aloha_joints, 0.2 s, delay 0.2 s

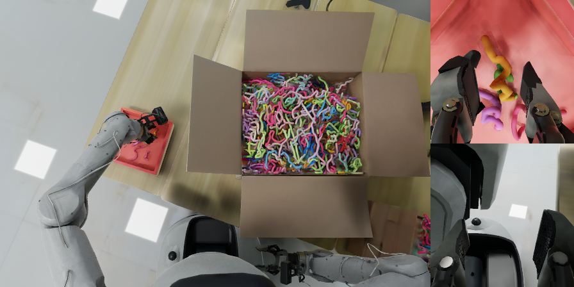R joints -37 -19 -49 -98 -74 9 -63, 38 -165 91, 7 99 -9, 100 -7 0, 61. L joints 11 -56 15 -52 21 -34 -35, 522 270 36, 14 -22 -97, -86 -52 -1, 34. Camera 295 6 1123, 17 -1 -99, 1 -100 1
[0.193, -0.985, 0.258, -0.901, 0.360, -0.597, -0.618, 0.28, -0.639, -0.327, -0.858, -1.705, -1.283, 0.158, -1.105, 0.50]

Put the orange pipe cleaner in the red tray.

[0.095, -0.885, 0.237, -1.073, 0.290, -0.579, -0.749, 0.44, -0.639, -0.327, -0.858, -1.705, -1.283, 0.158, -1.105, 0.52]
